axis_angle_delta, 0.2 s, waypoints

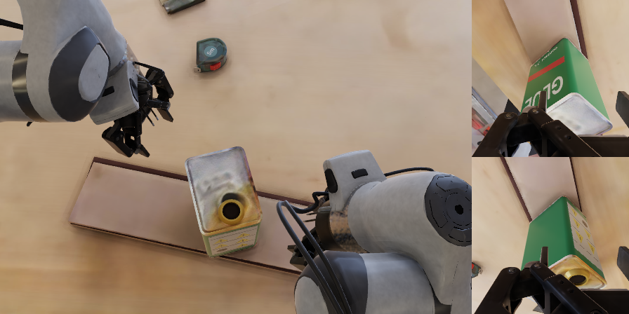R 295 -108 338, 15 29 -94, -90 44 0, 73. L 449 148 339, -12 -24 -96, 89 -45 0, 73. Camera 114 -7 1099, 37 2 -93, 5 -100 0

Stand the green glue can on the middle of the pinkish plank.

right position: 0.0 -0.1 0.3; rotation: -0.63 0.59 -0.50 1.1; gripper: 7.3
left position: 0.1 -0.1 0.1; rotation: -0.27 0.41 0.87 0.4; gripper: 7.3
